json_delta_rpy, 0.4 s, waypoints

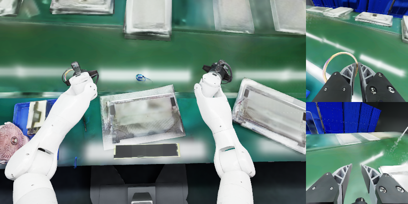R 665 -410 137, 73 -54 -42, -55 -83 11, 24. L 633 306 110, 66 32 -68, 43 -90 -1, 4. Camera 150 3 933, 37 -6 -93, -2 -100 6

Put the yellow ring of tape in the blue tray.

{"right": {"position": {"x": -0.1, "y": -0.1, "z": -0.2}}, "left": {"position": {"x": -16.9, "y": -36.3, "z": -14.1}, "rotation": {"roll": -3.5, "pitch": -0.2, "yaw": -2.8}, "grip": 0.00}}
